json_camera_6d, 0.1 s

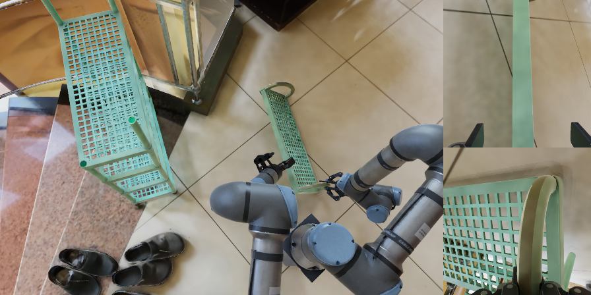R 467 169 1471, -78 -10 62, -17 98 -6, 17. L 288 69 1458, 52 -30 80, 69 -40 -60, 88. Camera 1580, 0 -34 -94
{"right": {"position": [0.467, 0.169, 1.471], "rotation": [0.600, 0.153, 0.785, -0.169, 0.984, -0.062], "gripper": 0.017}, "left": {"position": [0.288, 0.069, 1.458], "rotation": [-0.503, -0.864, -0.004, 0.694, -0.401, -0.599], "gripper": 0.088}}

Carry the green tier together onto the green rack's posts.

{"right": {"position": [0.467, 0.169, 1.471], "rotation": [0.600, 0.152, 0.786, -0.167, 0.984, -0.062], "gripper": 0.000}, "left": {"position": [0.297, 0.065, 1.472], "rotation": [-0.503, -0.864, -0.003, 0.694, -0.402, -0.598], "gripper": 0.088}}
